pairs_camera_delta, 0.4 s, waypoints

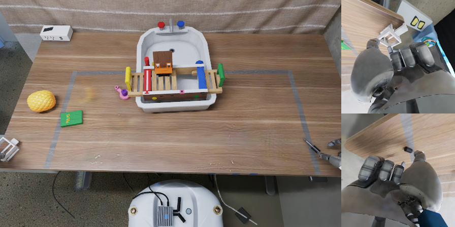R 565 136 804, -16 13 98, -82 53 -21, 42, tips -53 -136 235, -50 -189 235, -20 -142 134, 1 -143 131, 21 -149 123. L -616 139 794, 13 25 96, -86 -46 23, 31, tips -66 146 219, -66 187 220, -32 149 122, -11 150 120, 9 156 112. Camera 845, -1 -46 -89

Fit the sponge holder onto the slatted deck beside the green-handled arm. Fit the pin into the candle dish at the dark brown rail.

R: position x=+23 y=+4 z=-4 rotation rx=-0.7 ry=-0.2 rz=+5.1 grip=-1 middle middle_x=+0 middle_y=+0 middle_z=+0 | L: position x=+0 y=+0 z=+0 rotation rx=-0.1 ry=+0.0 rz=+0.1 grip=-1 index index_x=+0 index_y=+0 index_z=+0 ring ring_x=+0 ring_y=+0 ring_z=+0
